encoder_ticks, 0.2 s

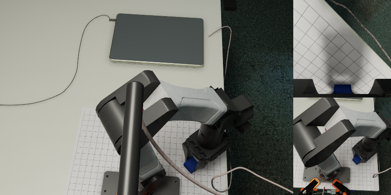R joints -57 79 38 -49 0 -11, 73 -129 15, 0 0 -100, -72 -69 0, 29. Camera -320 -43 926, 55 5 -84, 9 -100 0
1399,2945,2479,1486,2051,1926,29

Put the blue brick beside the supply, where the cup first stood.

1395,2918,2523,1411,2048,1922,0
